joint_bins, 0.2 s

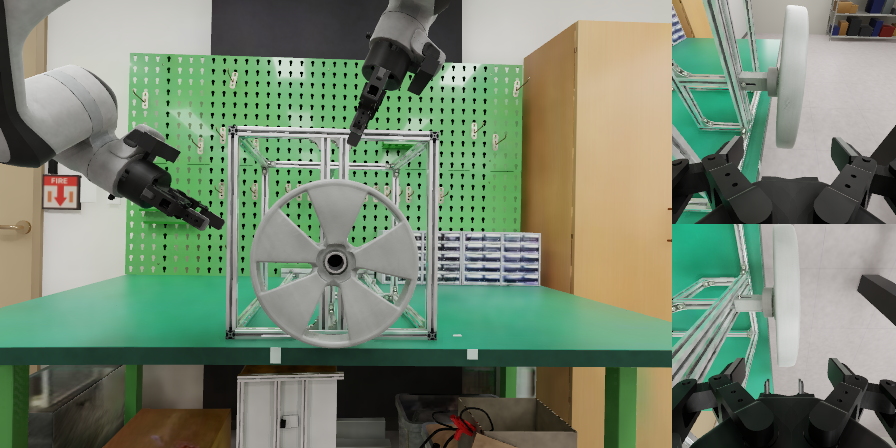R joints 25 36 -21 -75 37 109 41, 715 -36 394, 1 40 -92, -100 1 -1, 85. L joints -5 59 29 -71 -80 87 86, 721 208 236, 2 -86 -51, -100 -3 0, 85. Camera 129 8 239, 100 -2 0, -2 -100 2

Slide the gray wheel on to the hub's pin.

128 129 128 129 128 127 129 254 128 128 128 128 128 128 128 255
